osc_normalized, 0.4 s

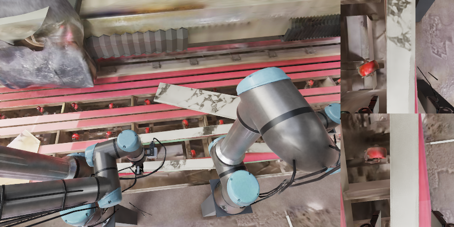R 197 -671 57, 0 -1 -100, -99 11 0, 71. L 180 91 53, 0 0 -100, -100 6 0, 69. Camera -105 -40 1002, 50 -3 -86, -11 -99 -2

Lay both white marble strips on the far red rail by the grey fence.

[-0.002, -0.003, -0.023, 0.000, 0.000, 0.000, -0.60, 0.000, 0.000, -0.022, 0.000, 0.000, 0.000, -0.61]
